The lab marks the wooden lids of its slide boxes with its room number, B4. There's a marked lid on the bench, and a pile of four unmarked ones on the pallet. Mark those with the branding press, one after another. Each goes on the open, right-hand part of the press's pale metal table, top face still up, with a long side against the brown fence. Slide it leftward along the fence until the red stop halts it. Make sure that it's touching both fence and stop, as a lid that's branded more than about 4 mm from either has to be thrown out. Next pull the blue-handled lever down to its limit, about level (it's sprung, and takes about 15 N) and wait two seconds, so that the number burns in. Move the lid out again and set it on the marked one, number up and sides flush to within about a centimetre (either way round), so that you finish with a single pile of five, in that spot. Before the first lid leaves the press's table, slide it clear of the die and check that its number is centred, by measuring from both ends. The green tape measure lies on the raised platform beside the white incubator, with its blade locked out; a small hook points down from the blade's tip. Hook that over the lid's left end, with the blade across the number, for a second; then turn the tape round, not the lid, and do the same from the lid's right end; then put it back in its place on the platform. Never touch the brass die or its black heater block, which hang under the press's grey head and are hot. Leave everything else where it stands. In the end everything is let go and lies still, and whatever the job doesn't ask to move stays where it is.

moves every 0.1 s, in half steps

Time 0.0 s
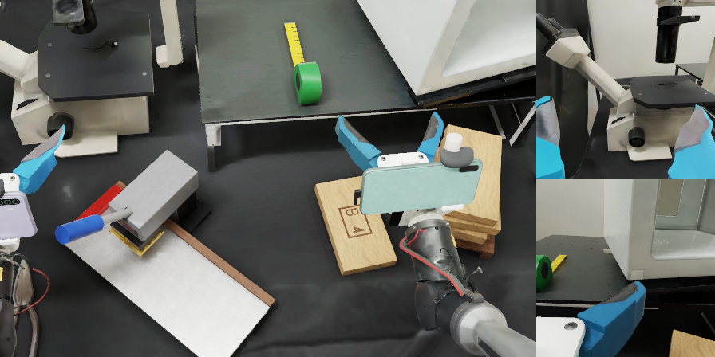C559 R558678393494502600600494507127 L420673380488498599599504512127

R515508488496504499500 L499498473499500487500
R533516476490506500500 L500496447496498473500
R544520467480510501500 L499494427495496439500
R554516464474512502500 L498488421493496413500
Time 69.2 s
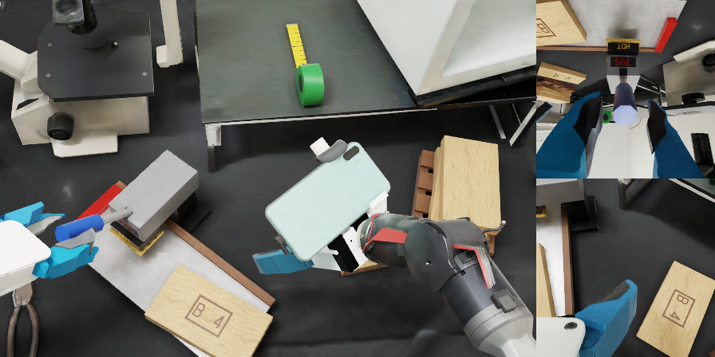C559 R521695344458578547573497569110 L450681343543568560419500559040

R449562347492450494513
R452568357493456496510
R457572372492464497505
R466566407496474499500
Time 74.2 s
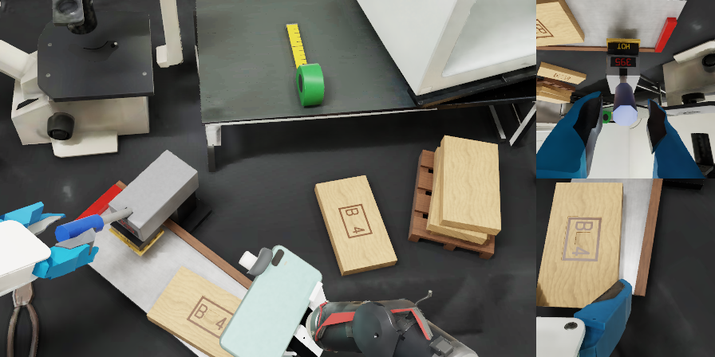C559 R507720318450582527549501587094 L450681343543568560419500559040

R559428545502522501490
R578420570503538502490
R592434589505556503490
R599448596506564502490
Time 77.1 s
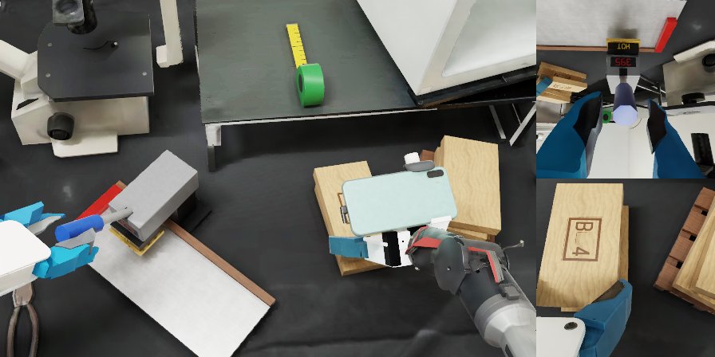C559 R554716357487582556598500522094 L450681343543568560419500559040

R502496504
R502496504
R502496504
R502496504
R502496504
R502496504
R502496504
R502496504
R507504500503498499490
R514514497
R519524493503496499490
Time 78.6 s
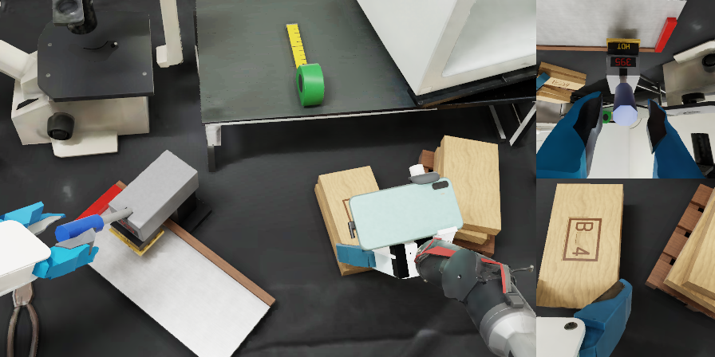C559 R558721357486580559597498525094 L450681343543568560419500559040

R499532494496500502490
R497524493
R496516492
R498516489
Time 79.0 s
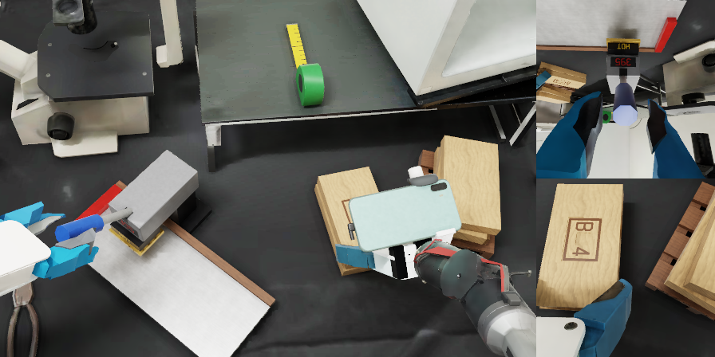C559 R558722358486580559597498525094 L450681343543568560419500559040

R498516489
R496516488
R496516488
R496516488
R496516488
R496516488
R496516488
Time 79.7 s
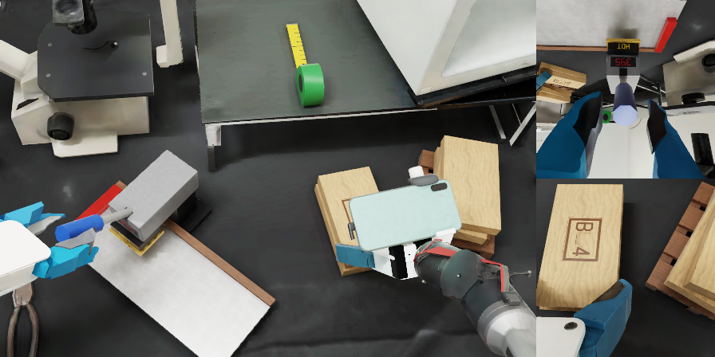C559 R558722358486579559597498525094 L450681343543568560419500559040

R498514489
R498514489
R498514489
R498512489
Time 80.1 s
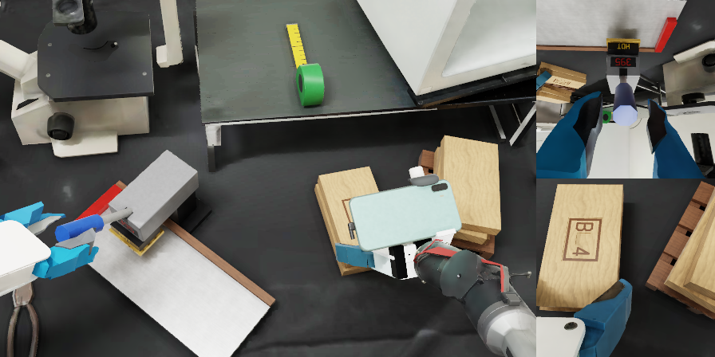C559 R558722358486579559597499524094 L450681343543568560419500559040

R498512489
R498514489
R498514489
R498512489
R498512489
R498514489
R498514489
R499514487
R499512487
R499512487
R499514487
R498512489496500499531
R499512487496500499531
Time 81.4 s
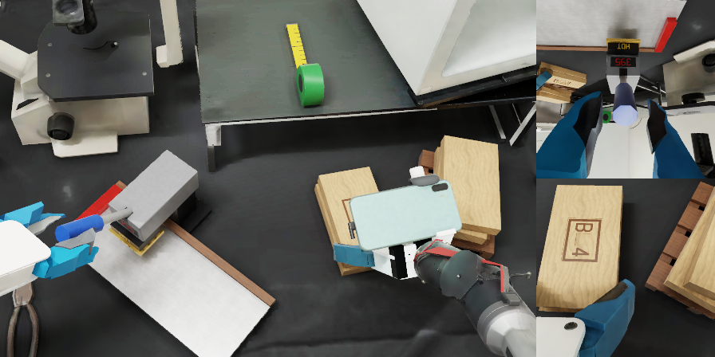C559 R558722358486579560597499524111 L450681343543568560419500559040

R497514486494498501522
R497514483494498501500
R495514482494496501500
R494514484494498501500
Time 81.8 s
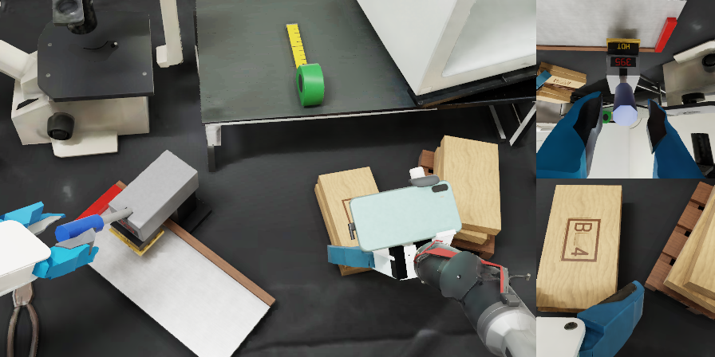C559 R558723358486579560597499524123 L450681343543568560419500559040

R496510485
R497490486
R496468488497498501500
R507442478497502501500
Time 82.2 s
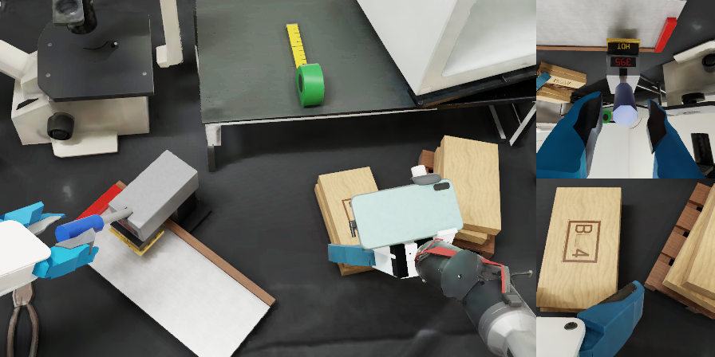C559 R558720358487579560597499523123 L450681343543568560419500559040

R517424471497506501500
R556422470496520502500
R592426475494530501500
R619440489493540500500
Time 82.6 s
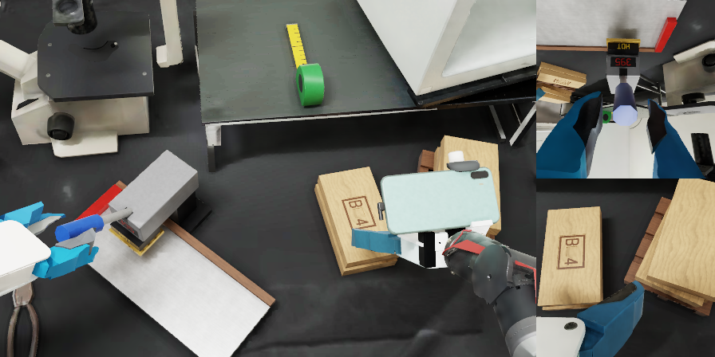C559 R568707357493578562599499511123 L450681343543568560419500559040

R630450501492544502500
R629468510492542502500
R626484513490538500500
R598504509489526502500
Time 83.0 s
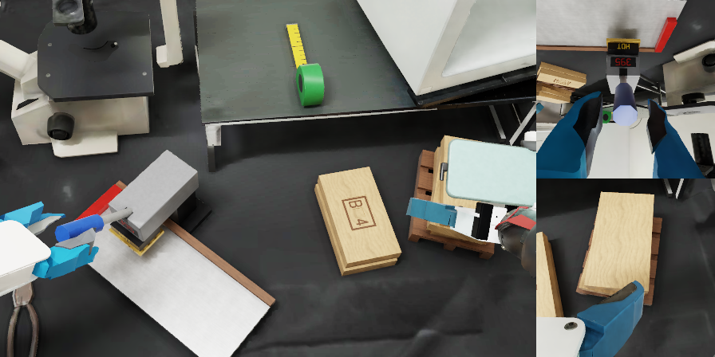C559 R589699362508578562599500488123 L450681343543568560419500559040

R577514504490518500500
R543516493492508502500
R517514490492502502500
R503510488494500501500
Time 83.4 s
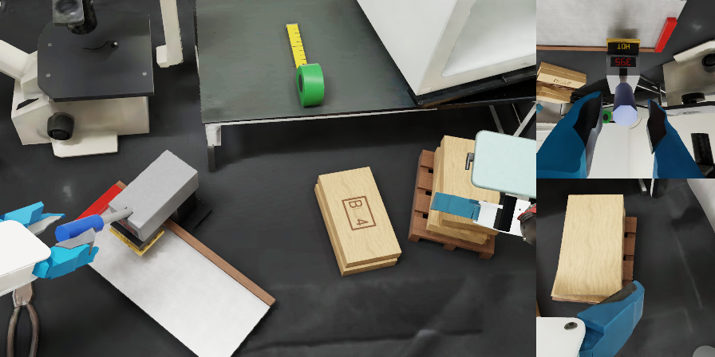C559 R597700363512579560598499482123 L450681343543568560419500559040

R496508488
R495508487494500501500
R496508488494500501500
R496508488493500503500
R497508486
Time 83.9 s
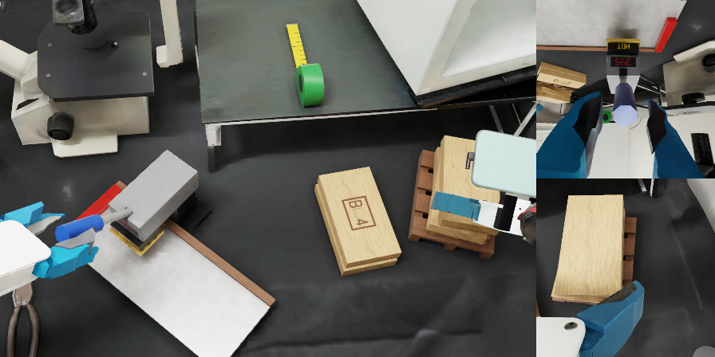C559 R597700363512579560598500481123 L450681343543568560419500559040

R496508488
R495510487494498501500
R495510487494498501500
R496510485494498501500
R496510485494500501500
R495510487493500503500
R495510487493500503500
R496510485494500501500
R496510485494500501500
R495510487493500503500
R496510485494500501500
R496510485494498501500
R496510485493498503500
R496510485494498501500
R495510487494500501500
R496510485493500503500
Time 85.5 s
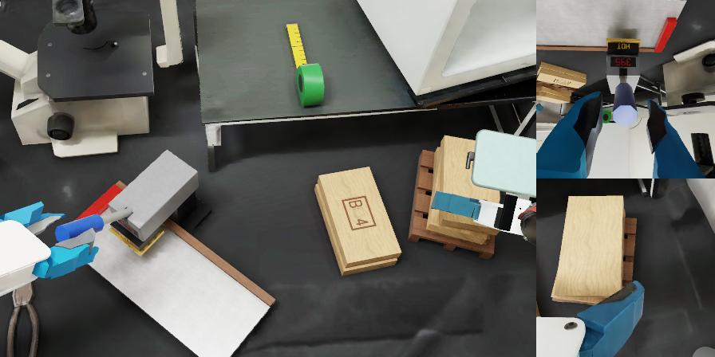C559 R597700364512579560598499482123 L450681343543568560419500559040

R496510485493500503500
R496526492492500502500
R497542498491498503500
R499554504491498503495
R501562506489498502495
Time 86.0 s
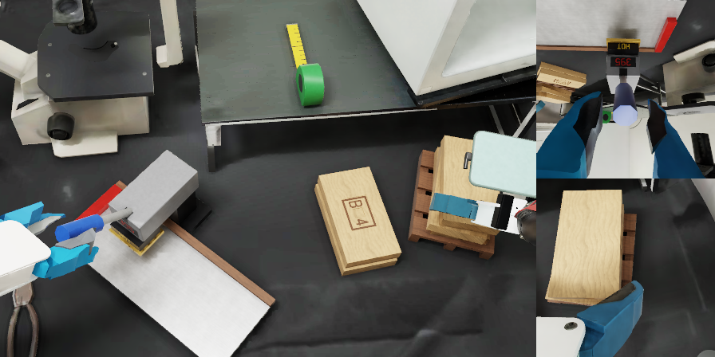C559 R598705365511580559598500481120 L450681343543568560419500559041

R497562508489498502495
R497560508491498503500
R494542501493498503500
R492524494494498501500
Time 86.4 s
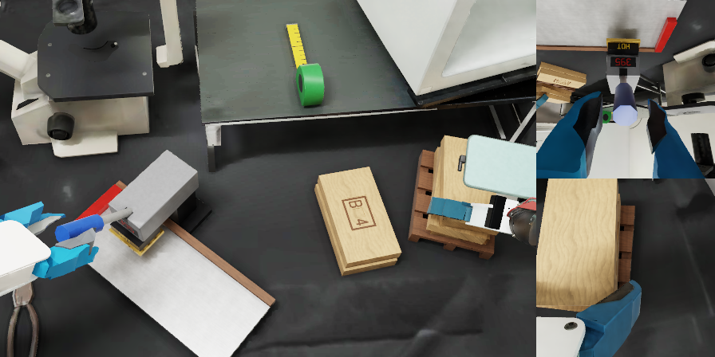C559 R599712367511582556598500481117 L450681343543568560419500559041

R491512492
R491510492
R492510490494498501460
R493510488494498501460
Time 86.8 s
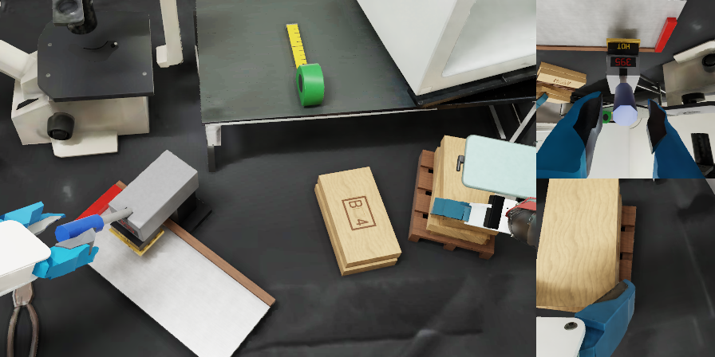C559 R599712368511582557598500482100 L450681343543568560419500559041

R493510488494498501473
R493510488494498501478
R493510488494498501478
R493510488494498501478
R490494486497500501490
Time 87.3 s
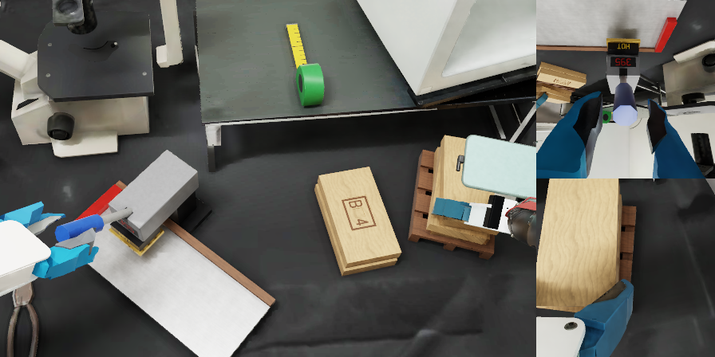C559 R599712368511582557598500482097 L450681343543568560419500559041

R488480485500500500490
R476462479
R467448473504500501490
R448438462506498499490
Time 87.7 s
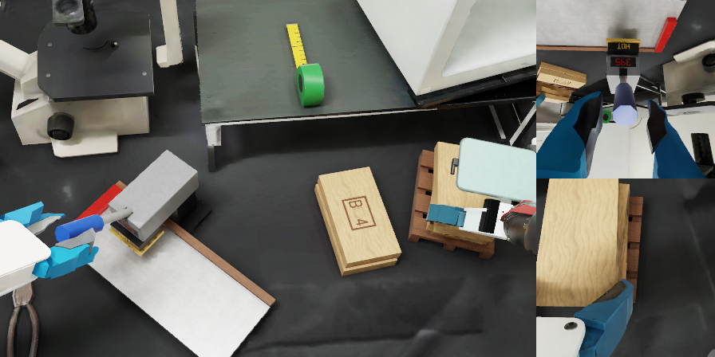C559 R594710363510584554598500482097 L450681343543568560419500559041

R434432458508496498490
R411438449508486498490
R397446442508478498490
R386460440507464500490
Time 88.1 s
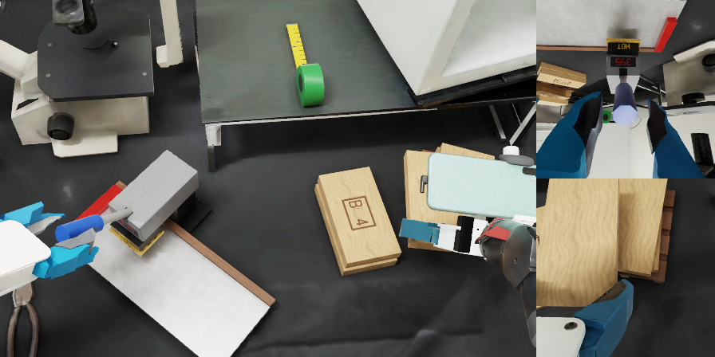C559 R579704353505583555600500492097 L450681343543568560419500559041

R382468442507456500490
R378474444507448500490
R372478447509444501490
R369484450509440501490
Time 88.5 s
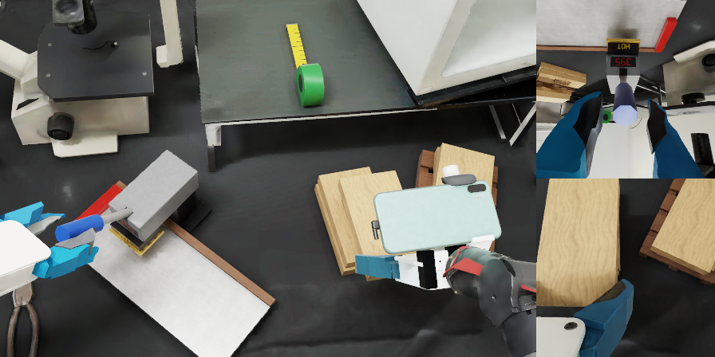C559 R559703342488584554598499522097 L450681343543568560419500559041

R367488451508438503490
R366494452508438503490
R366496452509440504490
R366502455508444506490
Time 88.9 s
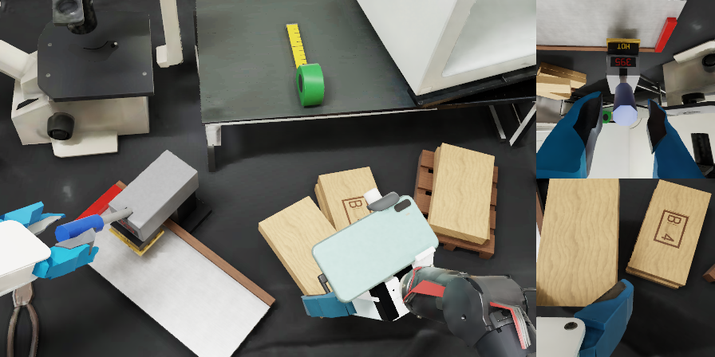C559 R538706332470584545583500556097 L450681343543568560419500559041

R366506462508448506490
R367514472508456506490
R366524477508464506490
R376532486507478507490
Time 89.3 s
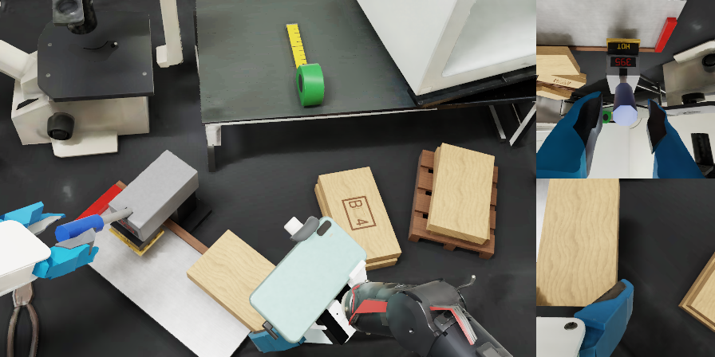C559 R517712324458584535564500577097 L450681343543568560419500559041

R387538496506490509490
R414536512507498507490
R437532522507502507490
R457524529507504507490
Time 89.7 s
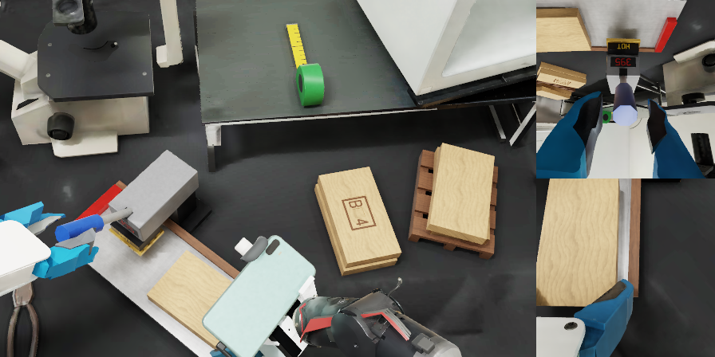C559 R505722322457584533560500580097 L450681343543568560419500559041

R466518532507504507490
R476504528507504507490
R486498517507502504490
R496496517503504502490
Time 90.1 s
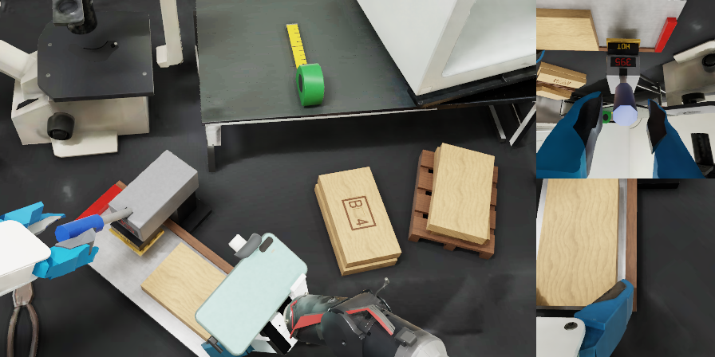C559 R502724325456582535562500578097 L450681343543568560419500559041

R502496526
R508496532502506504490
R509498537503504502490
R509498533
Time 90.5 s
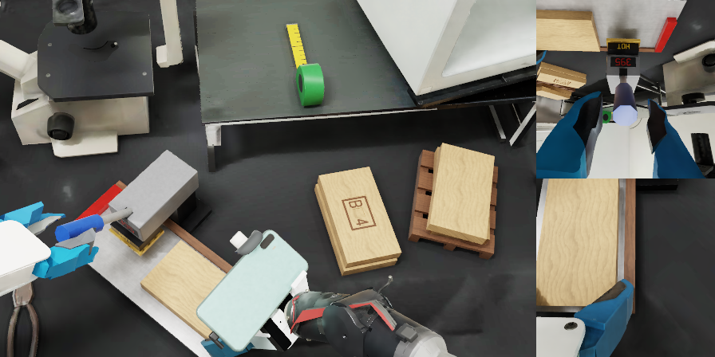C559 R502723326454582535562501578097 L450681343543568560419500559041

R509498530504506501490
R510500528504506501490
R508498527504506501490
R510498528504506501490
R510500528504506501490
R510500528504506501490
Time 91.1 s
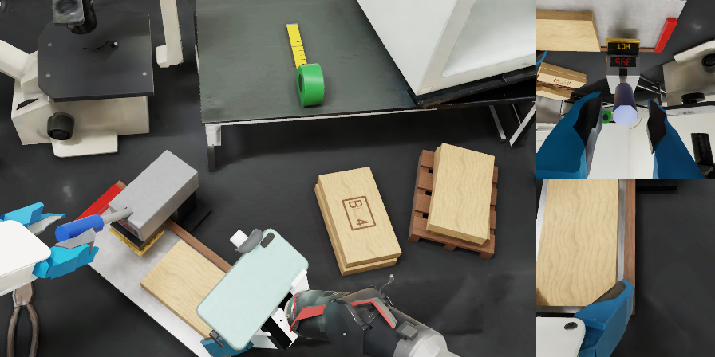C559 R502723326454582534562502578097 L450681343543568560419500559041

R510500528504506501490
R492498543504506498490
R476498556504506498490
R456498569504508498490
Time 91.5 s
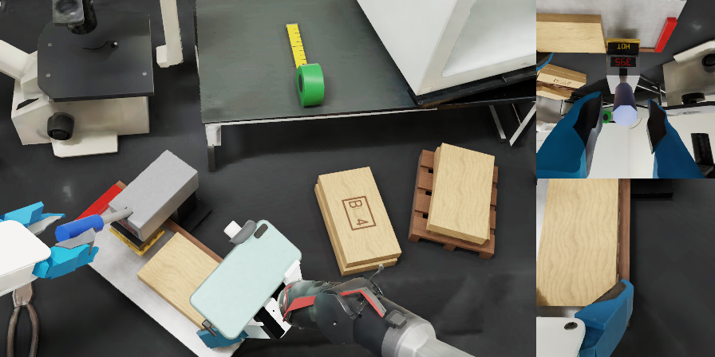C559 R499723330456582535563500578097 L450681343543568560419500559041

R442496567503506499490
R452496557503506502490
R451496558502506504490
R446496565502506504490
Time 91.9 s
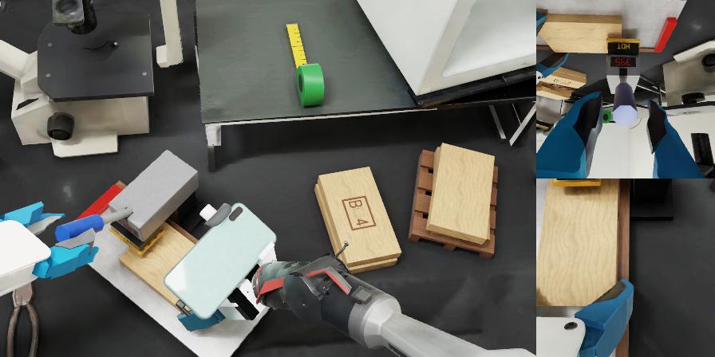C559 R492724336456583535562500578097 L450681343543568560419500559041

R444492568502506504490
R436494573502506504490
R451498561503506502490
R455496556503506502490
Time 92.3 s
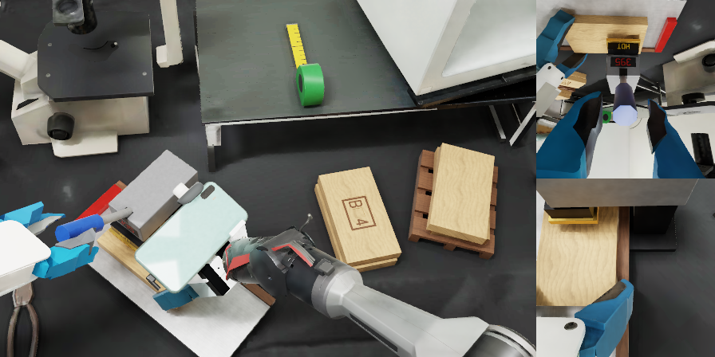C559 R482723344456583535563500578097 L450681343543568560419500559041

R470494545503506502490
R476494539503506502490
R479496534502506501490
R479496534501506503490
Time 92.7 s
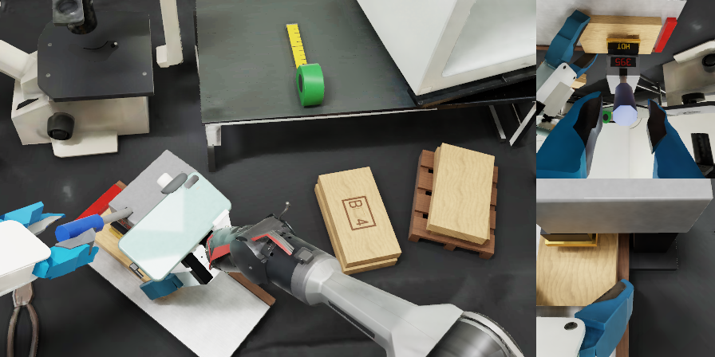C559 R477724348456582536563500578097 L450681343543568560419500559041

R484496530501506503490
R486496527502506504490
R488496525501506503490
R490496529501506503490
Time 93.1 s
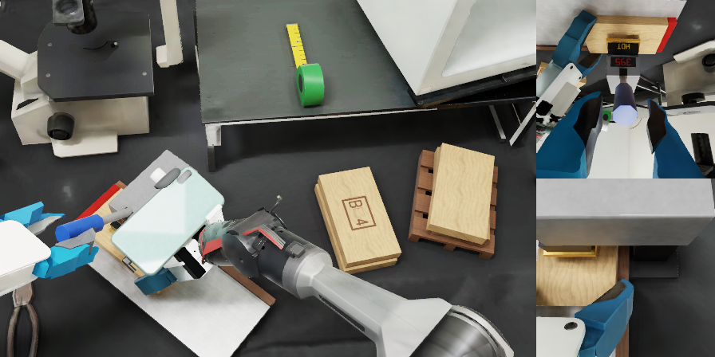C559 R475724349457583535563500578097 L450681343543568560419500559041

R488494535502506504490
R488494535504506505490
R489494534506506506490
R488494535506506506490
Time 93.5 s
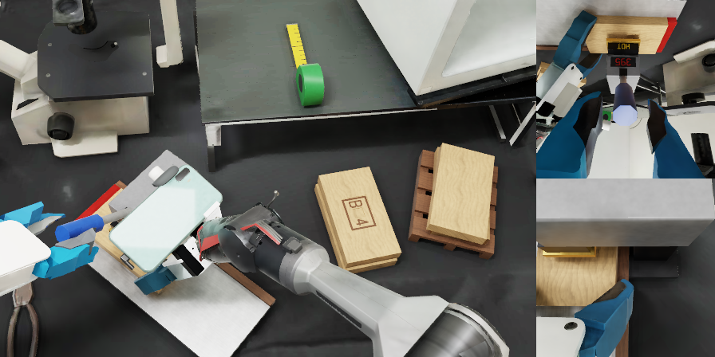C559 R475724349458584534563500578097 L450681343543568560419500559041

R490494537506506506490
R500500500500500500490
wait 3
R499500504
R499500504
R499502504
R499500504
R499500504
R499500504
R499500504
R501500506
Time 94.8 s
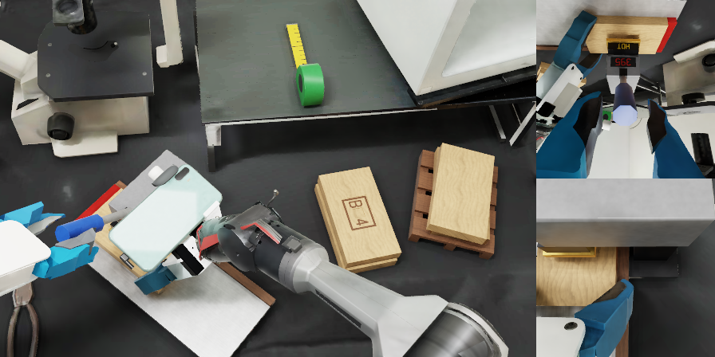C559 R475724349458584534563500578097 L450681343543568560419500559041

R501500506 L500500500500500500469
R499500504 L500500500500500500469
L500500500500500500482
R499500504 L499500502500500500486
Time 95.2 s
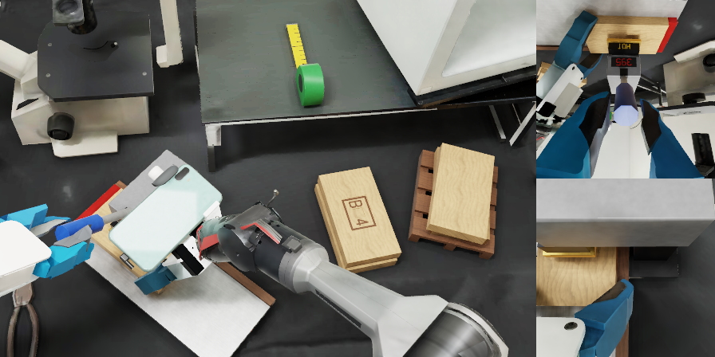C559 R475724349458584534563500578097 L450681343543568559419500559025

R499500504 L499500502500500500486
R499500504 L499500502500500500486
R499500504 L490518490496500502490
R501500506 L481538478491500506490
R501500506 L473562465487500508490
L462584453482500512490
L454606443477502516490
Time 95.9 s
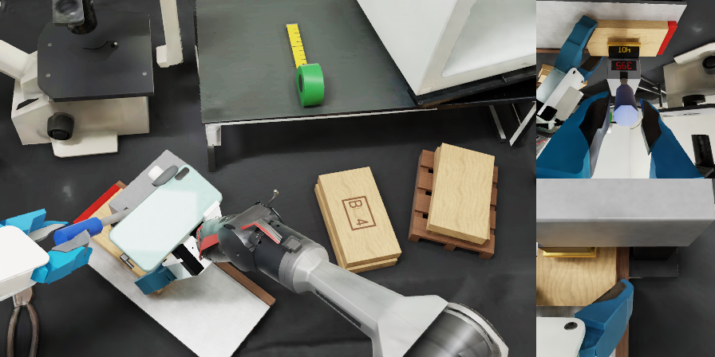C559 R475724349458584534562500578097 L449683341543568559419500559025

L450622435473504518490
L448634434470506519490
L447642432468506519490
L451638437470504519490
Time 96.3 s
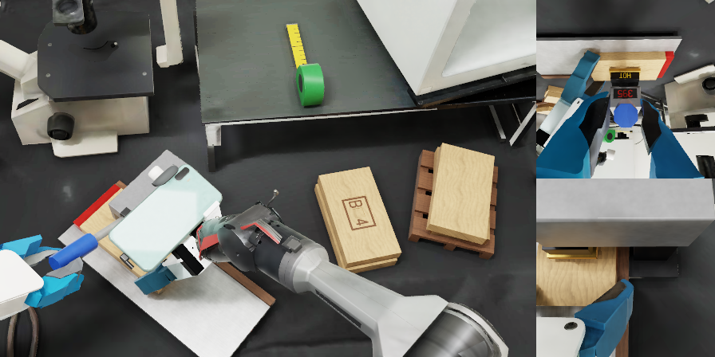C559 R475724349458584534562500578097 L446695336541574554422499562025

L454630443472502517490
L457620446474500516490
L457612449475500515490
L459606450477500513490
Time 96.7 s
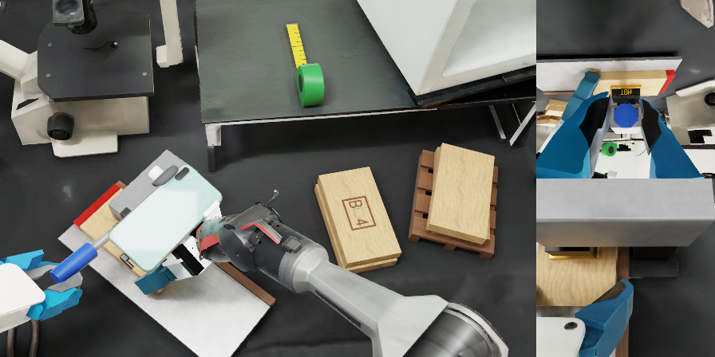C559 R475724349458584534562500578097 L444701334540576551422499563025

L457614449475500515490
L453618449474498516490
L453620449473498518490
L452624446473500518490
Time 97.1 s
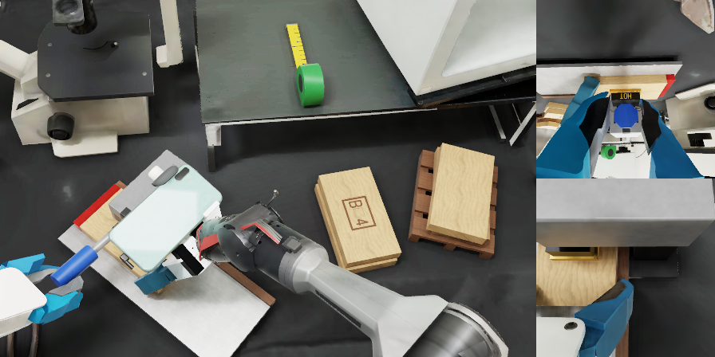C559 R475724349458584534562500578097 L444704334539576551422498562025

L450626445473500518490
L452618446473500518490
L452614446473500518490
L452614446473500518490
L452614446473500518490
L452614446473500518490
L452614446473500518490
L452614446473500518490
L452614446473500518490
L452614446473500518490
L452614446473500518490
L452614446473500518490
L452614446473500518490
L452614446473500518490
L452614446473500518490
L452614446473500518490
L452614446473500518490
L452614446473500518490
L452614446473500518490
L452614446473500518490
L452614446473500518490
L452614446473500518490
L452614446473500518490
L452614446473500518490
L452614446473500518490
L452614446473500518490
L452614446473500518490
L452614446473500518490
L452614446473500518490
L456592451477500516490
L460568456479500513490
L469534467483500510490
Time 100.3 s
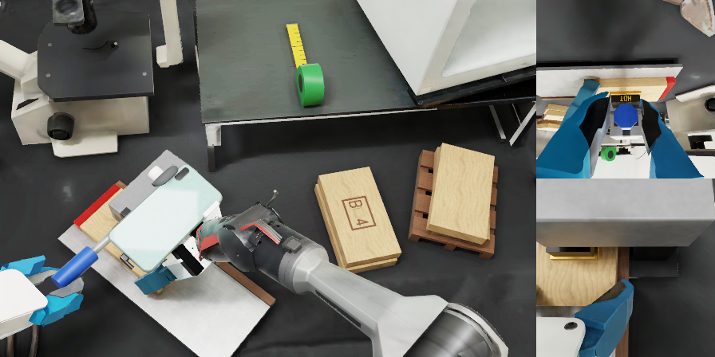C559 R475724349458584534562500578097 L444705334539577551422498562025

L479502474488500507490
L488476485492498502490
L496450499497494498490
L505432511502490494490
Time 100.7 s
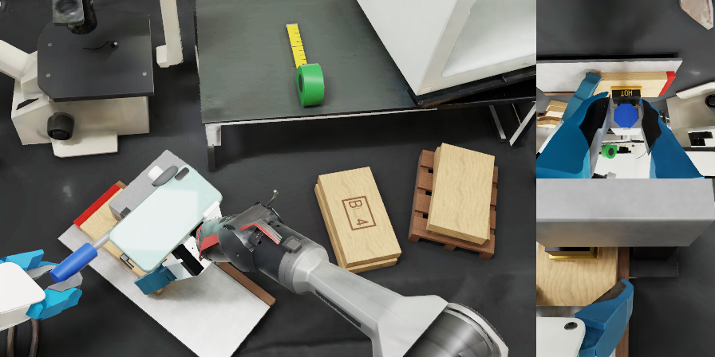C559 R475724349458584534562500578097 L444700334540577550422500563025

L513422521507488493490
L520418531511490491490
L527414538513492487490
R512492489502502504490 L530418542516494487490
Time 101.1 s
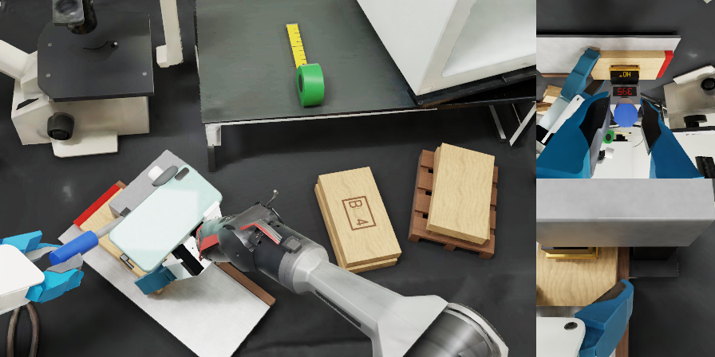C559 R475724349458584534562500578097 L447690337540574553420500561025

R527486475504502505490 L532420546516494487490
R554486452504502505490 L526440537515496488518
R573486436 L520456528511496491518
R582486430 L514474519507496493512
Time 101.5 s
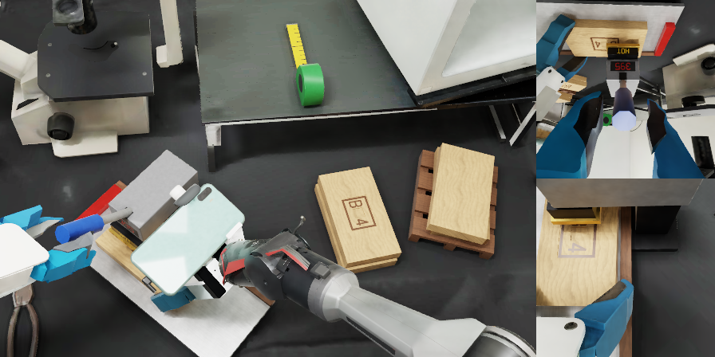C559 R484724341457583536563500578097 L450682342543569559419500559040

R583486431 L507490507
R585486432 L505494503
R588486431 L505494503
R598462448502504501490 L505494503
